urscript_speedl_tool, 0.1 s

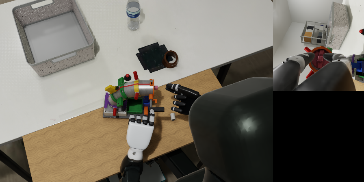R 111 927 524, -81 -7 59, 2 99 15, 15, tips -22 58 215, -15 90 209, -21 60 145, -42 70 137, -64 81 133. L 56 937 430, 49 1 87, 0 -100 2, 11, tips 25 102 182, 18 136 181, 26 99 132, 45 106 120, 66 117 112. Camera 1107, 0 88 48, 100 0 0

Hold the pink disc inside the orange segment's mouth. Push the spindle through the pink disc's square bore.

speedl(in_tool([0.000, 0.000, 0.000, 0.00, 0.00, 0.00]), a=5) # right
rq_move(195) # right
set_thumb([0.000, 0.000, 0.000]) # right
set_index([0.000, 0.000, 0.000]) # right
set_middle([0.000, 0.000, 0.000]) # right
set_ring([0.000, 0.000, 0.000]) # right
set_little([0.000, 0.000, 0.000]) # right
speedl(in_tool([0.011, 0.003, 0.022, 0.00, 0.00, 0.00]), a=5) # left
rq_move(255) # left
set_thumb([0.000, 0.000, 0.000]) # left
set_index([0.000, 0.000, 0.000]) # left
set_middle([0.000, 0.000, 0.000]) # left
set_ring([0.000, 0.000, 0.000]) # left
set_little([0.000, 0.000, 0.000]) # left
